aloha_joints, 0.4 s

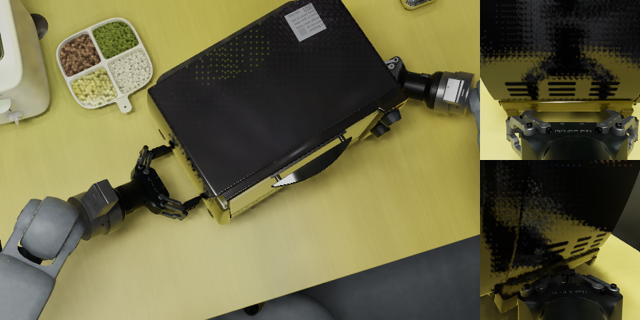R joints -31 60 -10 44 19 34 -63, 578 -132 27, 27 91 -32, 94 -17 31, 0. L joints 94 -49 -26 -110 -15 15 37, 369 133 30, 48 -69 -54, -82 -57 -1, 101. Camera 148 35 1146, 21 1 -98, 6 -100 0
[1.639, -0.858, -0.455, -1.921, -0.253, 0.264, 0.642, 0.99, -0.541, 1.045, -0.179, 0.764, 0.339, 0.586, -1.092, 0.00]

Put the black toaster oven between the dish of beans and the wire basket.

[1.492, -0.859, -0.395, -1.846, -0.260, 0.272, 0.712, 0.99, -0.533, 1.045, -0.158, 0.762, 0.351, 0.586, -1.070, 0.00]
